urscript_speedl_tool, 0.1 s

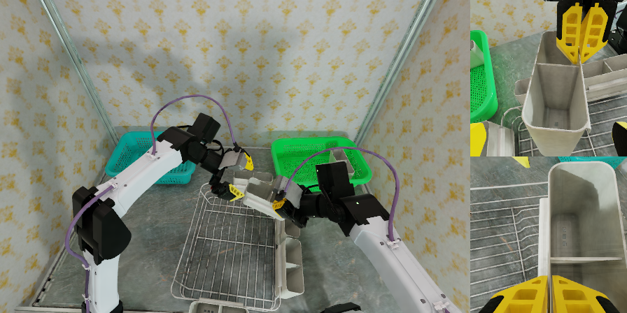R 115 566 357, -68 62 39, 39 -15 91, 3. L 27 532 420, 84 50 -20, -31 13 -94, 90. Camera 810, 0 72 70, 100 0 0

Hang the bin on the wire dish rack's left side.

speedl(in_tool([0.000, 0.000, 0.000, 0.00, 0.00, 0.00]), a=5) # right
rq_move(255) # right
speedl(in_tool([0.002, 0.001, 0.055, -0.09, -0.01, 0.02]), a=5) # left
rq_move(5) # left
